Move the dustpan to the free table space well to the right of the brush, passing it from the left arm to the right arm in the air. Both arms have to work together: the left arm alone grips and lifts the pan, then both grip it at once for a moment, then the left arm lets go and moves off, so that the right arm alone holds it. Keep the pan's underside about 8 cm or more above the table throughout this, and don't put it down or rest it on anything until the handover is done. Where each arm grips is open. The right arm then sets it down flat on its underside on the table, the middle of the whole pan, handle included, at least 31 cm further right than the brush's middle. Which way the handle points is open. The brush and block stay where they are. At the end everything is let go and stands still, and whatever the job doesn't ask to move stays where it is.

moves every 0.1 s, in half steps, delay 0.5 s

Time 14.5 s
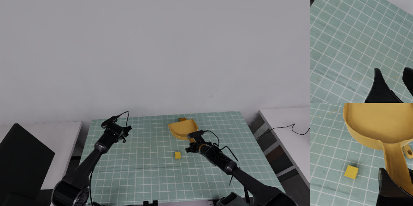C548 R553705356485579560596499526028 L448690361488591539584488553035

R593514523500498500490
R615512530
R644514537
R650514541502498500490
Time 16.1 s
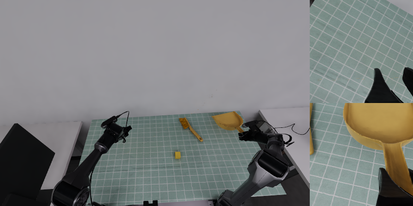C548 R637713376486578562597498524028 L448690361488591539584488553035

R508552506
R504542504
R500532502
R498528500
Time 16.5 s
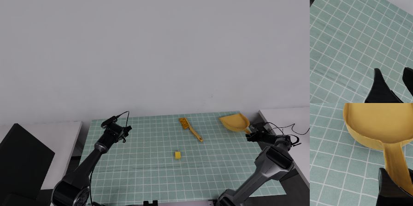C548 R651724379485578560597499525028 L448690361488591539584488553035

R496522500
R494518500
R494518498
R494516498
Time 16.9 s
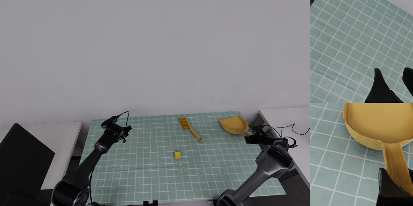C548 R653731380486578561597498526028 L448690361488591539584488553035

R496518498
R496514498
R496512498
R496510496
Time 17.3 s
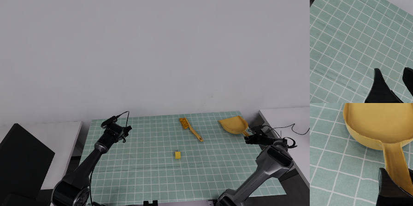C548 R653732380486578561597498526028 L448690361488591539584488553035

R496508496
R498506498
R498504498
R498504498
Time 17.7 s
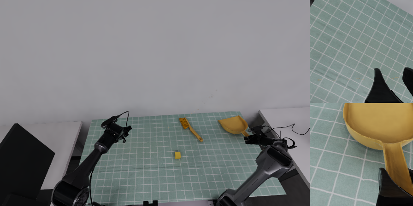C548 R653733381485577562597498525028 L448690361488591539584488553035

R498502498
hold
hold
hold
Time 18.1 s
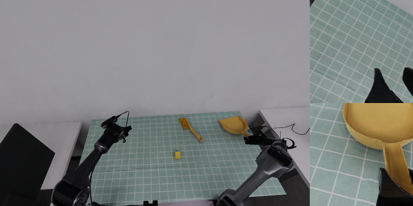C548 R653734380485577562597498525028 L448690361488591539584488553035

R498500498500498502534
R498498498500498502534
R498494496500500500528
R502486496502500500508
R507466484
R511444475504502496500
R514402457508506492500
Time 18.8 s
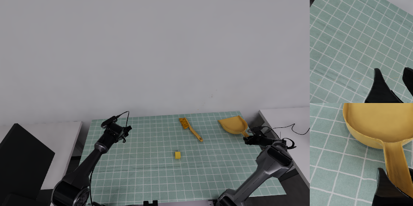C548 R653734380485578561597499525033 L448690361488591539584488553035

R515370443513508489500
R513374443515512487500
R511392446517512487500
R506434468512508491500
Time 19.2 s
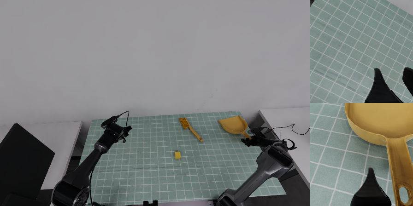C548 R652734378484578560597501525061 L448690361488591539584488553035

R501462488508504494500
R500478502506500496500
R500482506506500496500
R502480506506500496500
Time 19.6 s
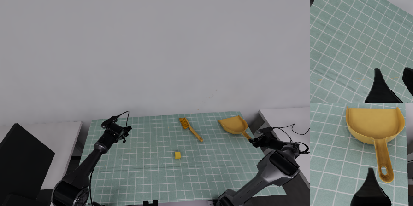C548 R655718369491576565598495519061 L448690361488591539584488553035

R502480506506500496500
R502482504
R502488502
R502494500
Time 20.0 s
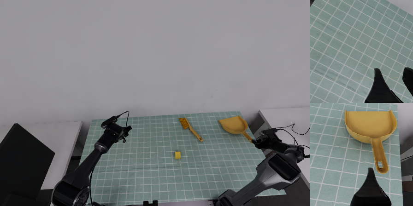C548 R655714366494575566598493516061 L448690361488591539584488553035

hold
hold
hold
hold
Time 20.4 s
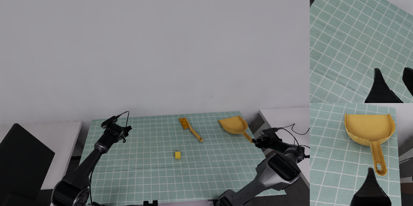C548 R655712366495573568598492516061 L448690361488591539584488553035

hold
hold
hold
hold
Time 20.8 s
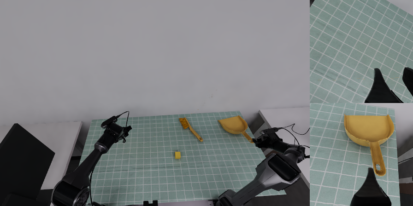C548 R656711366495573568598492516061 L448690361488591539584488553035

hold
hold
hold
hold
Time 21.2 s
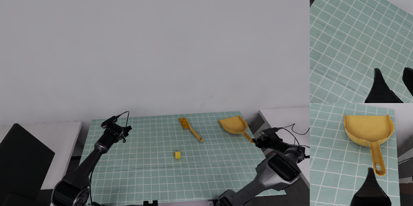C548 R656711366495573568598492516061 L448690361488591539584488553035

hold
hold
hold
hold
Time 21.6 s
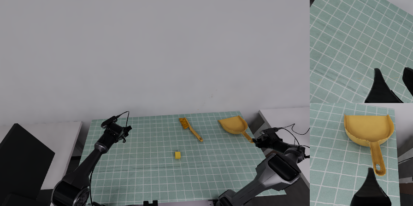C548 R656711366495573568598492516061 L448690361488591539584488553035

done
